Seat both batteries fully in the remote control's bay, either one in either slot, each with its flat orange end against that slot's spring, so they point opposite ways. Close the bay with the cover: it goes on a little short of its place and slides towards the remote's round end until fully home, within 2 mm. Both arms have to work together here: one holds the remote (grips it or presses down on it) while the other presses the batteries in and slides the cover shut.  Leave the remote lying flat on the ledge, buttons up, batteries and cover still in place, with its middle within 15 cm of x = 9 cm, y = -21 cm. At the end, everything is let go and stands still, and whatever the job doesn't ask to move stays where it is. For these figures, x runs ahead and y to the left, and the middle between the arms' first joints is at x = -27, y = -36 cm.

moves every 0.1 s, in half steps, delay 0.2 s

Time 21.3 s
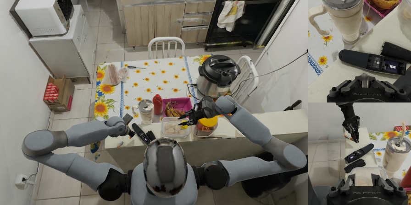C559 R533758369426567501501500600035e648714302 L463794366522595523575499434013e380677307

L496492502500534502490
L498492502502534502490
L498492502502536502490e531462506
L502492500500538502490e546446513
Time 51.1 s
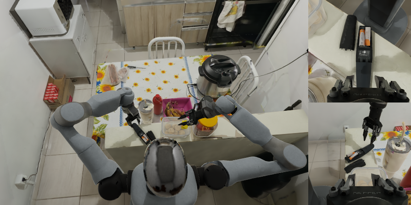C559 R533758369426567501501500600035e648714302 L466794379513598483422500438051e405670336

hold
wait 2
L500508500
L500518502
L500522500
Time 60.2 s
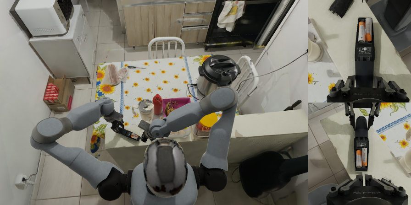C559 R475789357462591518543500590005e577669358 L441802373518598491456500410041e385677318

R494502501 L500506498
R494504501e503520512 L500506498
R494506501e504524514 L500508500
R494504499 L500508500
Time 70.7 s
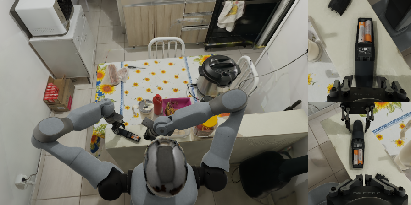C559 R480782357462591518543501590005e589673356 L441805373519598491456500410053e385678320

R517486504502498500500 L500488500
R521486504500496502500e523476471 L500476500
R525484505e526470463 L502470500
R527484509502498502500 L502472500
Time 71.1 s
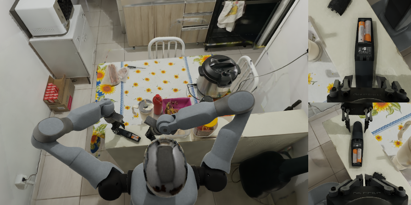C559 R483778358460590517541502591005e594667350 L441803373518598491456500410053e385678319

R525484507502496502500 L502472500
R519488504e514474468 L502478500
R519490504502498502500e510466463 L512484499500502500500
R525490509504496502500 L522488497500504498500
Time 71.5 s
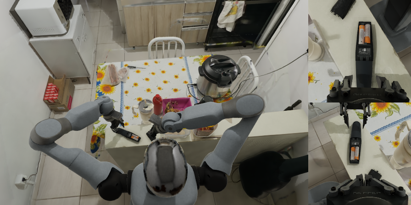C559 R488774359458589516540502592005e600664344 L441798373518598491456500410053e385676317

R529488507 L526486497500506498500
R527488507500498502500e524482461 L524488497
R527488507500496504500e517474456 L524488497498504500500
R523490509 L518490496
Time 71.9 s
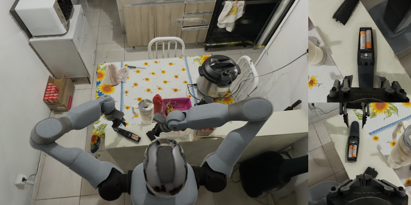C559 R492772360456588516537502593005e604661338 L445795373519598491454500411053e387674317

R521492508 L520496498500504500500
R525492505502498502500e514484466 L524500497500504498500
R529490507502496504500e515480458 L532500496498506498500e506504515
R531490508 L530502496
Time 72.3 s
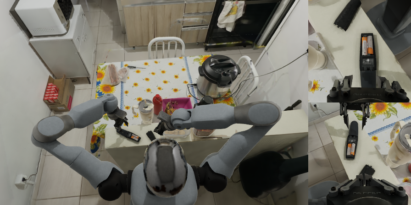C559 R497770361454587516536502593005e608658331 L449794373519598490451500413053e389673320

R527490509500498502500 L530500496500504500500
R519494506 L522500497
R521494508500498502500e498478466 L524500497500504498500
R525492509502496504500e497472456 L526502497498506498500
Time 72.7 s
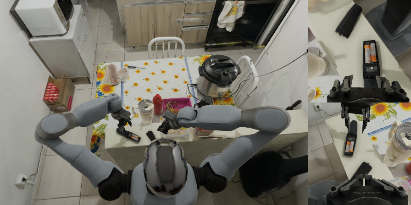C559 R502768362452586516534502594005e612657325 L454794373518598489449500414053e390673322

R532492512 L530500496498506498500
R529492509500498502500 L530500498500506500500
R521494506 L524500499
R521492510500498504500e501488472 L524502497500504498500
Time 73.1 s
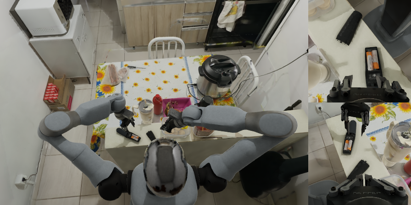C559 R507767363450585515531502595005e613655319 L459794372518598488446499416053e393673325

R525490511502496504500e500484464 L528502497498506498500
R532492516502498502500 L532500496498508498500
R524492511502498504500 L526500499500506498500
R524490513502498504500 L526500499500506500500
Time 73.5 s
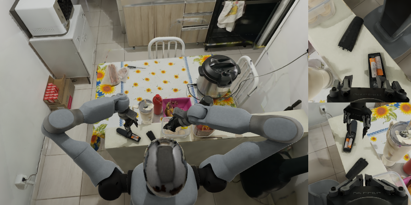C559 R512765364447584513528503596005e617655313 L465794372518597486442499419053e397672329

R525490509501496506500e511500475 L530500498500508500500
R528488513503496506500e511500473 L532500500500508498500e512506519
R522494512 L518500500e503510512
R517492510502498504500 L516500498498506500500
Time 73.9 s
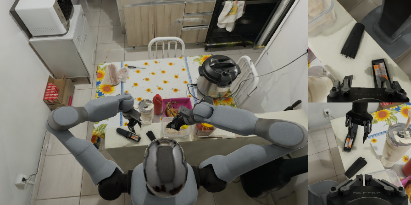C559 R517763365444582512524502597005e621657308 L471794372518597486438500422053e400672332

R523492509501494506500 L522500499498508500500
R522492514501496506500 L524500499500508498500
R520492514503498506500 L522500497500508498500
R522490512503496506500e516512484 L524502497498510498500
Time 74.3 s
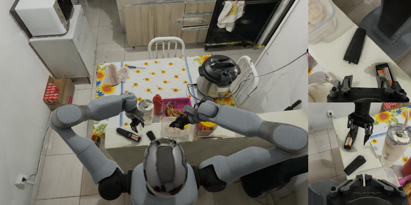C559 R520762366441580511521503598005e624659305 L474794372517597484434499425053e402673335

R519492510502496504500e511510489 L520502500498508498500
R518494512502496504500 L516500500500506500500
R517494508501494506500 L516498500500508500500
R517494510501496506500 L516500498498508498500
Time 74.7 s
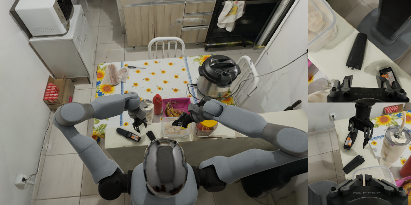C559 R524761367438578509517502599005e628662303 L479794371517597483430500429053e405673338

R515494510502498504500 L514502498498508498500
R513494509502496504500 L514500498500508500500
R513494509503496506500 L512500501500508500500
R509496509 L508500499
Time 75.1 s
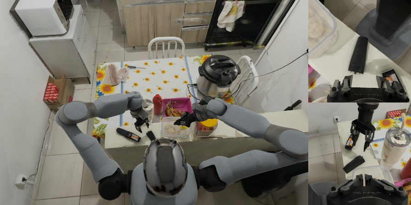C559 R527760367434575507513502599005e630665301 L482794371517597481426500433053e408673340

R509498507500498502500 L506500499500504500500
R511496507502496504500 L508500499500506500500
R511498509502496504500 L510500499498508498500
R509498505 L508500499498506498500
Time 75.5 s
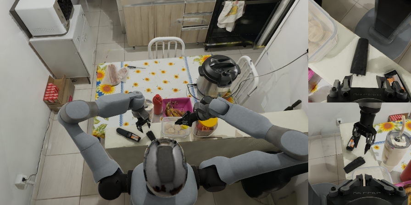C559 R528759368432573506510501599005e632667301 L484794371516597480423500436053e409673341

R509498507500498504500 L506502501500506500500
R511498507501496506500 L508502499500508500500
R511498509502496504500 L510500499498508500500
R507500507 L506500499
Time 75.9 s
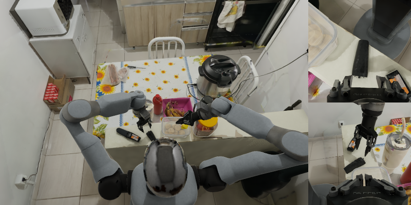C559 R529758368430571504508501600005e633669300 L485794371516597479420500440053e411673342

R507500505500496504500 L506500499500506498500
R510498503501494506500 L508500499500508498500
R511500507 L508500499500508500500
R509498507500498504500 L508500499498506500500
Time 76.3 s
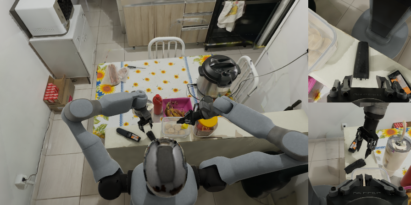C559 R531758368428569502504501600005e634671300 L486794371515596478417500444053e412674343

R509498505502496504500 L508500499498506498500e503510508
R509500507 L506500501
R505500505
R502500504
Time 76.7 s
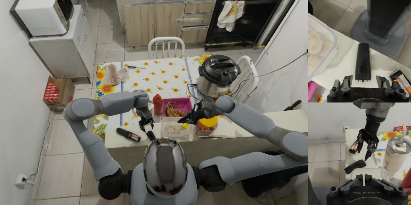C559 R532757369426567501501500600005e636673300 L488794371514596477415500448053e414674344

R502502504
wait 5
L503508494
L507514489
L507512489
L505512491
